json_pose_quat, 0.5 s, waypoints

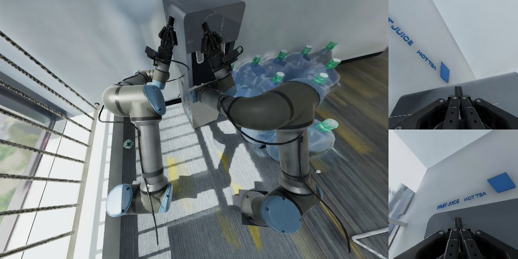R 662 -3 858, 42 47 78, 74 -67 0, 0. L 733 153 858, 41 -37 84, -66 -75 0, 0. Camera 53 -8 1061, 48 7 -87, 7 -100 -4
{"right": {"position": [0.662, -0.003, 0.858], "rotation": [0.383, -0.306, -0.137, -0.861], "gripper": 0.000}, "left": {"position": [0.733, 0.153, 0.858], "rotation": [0.340, 0.267, -0.103, 0.896], "gripper": 0.000}}

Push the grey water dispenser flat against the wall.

{"right": {"position": [0.661, -0.002, 0.850], "rotation": [0.383, -0.313, -0.139, -0.858]}, "left": {"position": [0.731, 0.155, 0.854], "rotation": [0.339, 0.274, -0.106, 0.894]}}
